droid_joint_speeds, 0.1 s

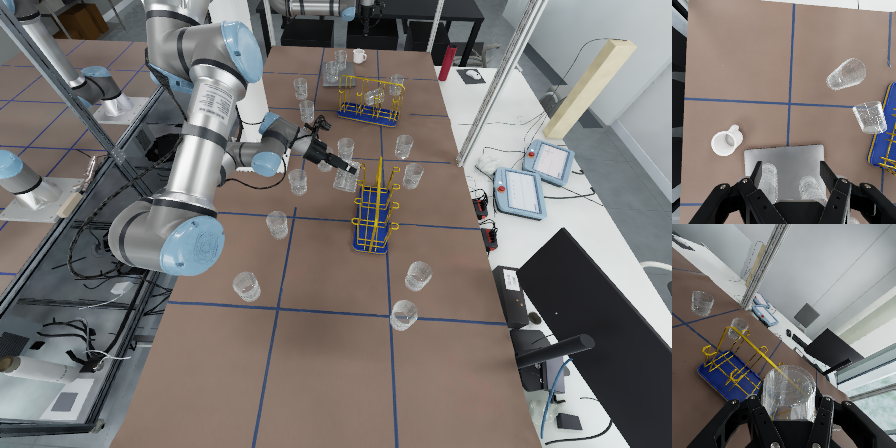R joints 17 -112 141 -66 41 36, 431 -412 310, 87 -7 -48, 26 -77 59, 72. L joints -90 -90 -93 -90 -138 -4, 499 809 231, 2 -3 -100, 2 -100 3, 88. Camera 403 -1122 1004, -2 57 -82, 100 5 1

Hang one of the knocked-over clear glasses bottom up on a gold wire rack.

[-0.05, 0.43, -0.41, 0.03, -0.37, 0.91, 0.54, 0.00, 0.00, 0.00, 0.00, 0.00, 0.00, 0.00]
